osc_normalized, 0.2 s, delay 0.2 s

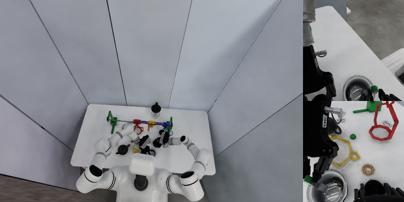R 362 -80 35, 17 63 -76, 97 -26 1, 44. L 248 -26 71, -32 -50 -80, -85 53 2, 13. Camera -103 -35 1409, 54 1 -84, 6 -100 3

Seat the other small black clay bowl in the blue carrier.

[0.000, -0.004, 0.031, -0.003, -0.001, 0.000, 1.00, 0.001, 0.003, -0.003, 0.012, 0.001, -0.002, 0.09]
